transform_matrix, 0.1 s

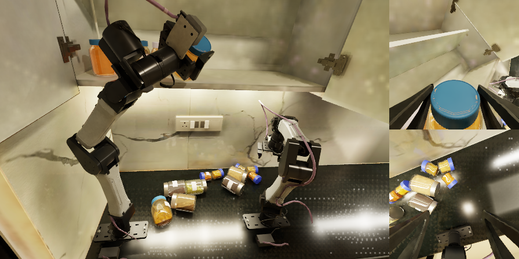R 220 -389 225, 23 -8 -97, -33 -94 0, 89. L 31 39 745, 57 -74 36, -45 -65 -61, 76. Camera -455 107 758, 87 -13 -47, -11 -99 6
right matrix: 0.915 -0.333 0.228 0.220 -0.323 -0.943 -0.083 -0.389 0.242 0.002 -0.970 0.225; gripper: 0.089
left matrix: -0.688 -0.452 0.568 0.031 -0.185 -0.647 -0.739 0.039 0.702 -0.614 0.362 0.745; gripper: 0.076

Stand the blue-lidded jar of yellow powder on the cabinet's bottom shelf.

right matrix: 0.915 -0.332 0.229 0.221 -0.322 -0.943 -0.084 -0.389 0.244 0.003 -0.970 0.225; gripper: 0.090
left matrix: -0.557 -0.367 0.745 0.093 -0.078 -0.870 -0.487 0.136 0.827 -0.329 0.456 0.786; gripper: 0.035
